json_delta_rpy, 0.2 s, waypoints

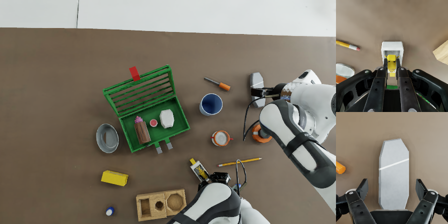R 673 -386 50, 34 14 -93, 8 -99 -12, 80. L 340 -157 41, 34 25 -91, -60 80 0, 17. Camera 449 0 875, 16 -2 -99, 2 -100 2

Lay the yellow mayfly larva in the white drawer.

{"right": {"rotation": {"roll": 0.0, "pitch": 0.0, "yaw": 0.1}}, "left": {"position": {"x": -1.0, "y": 1.4, "z": 0.0}, "grip": 0.00}}
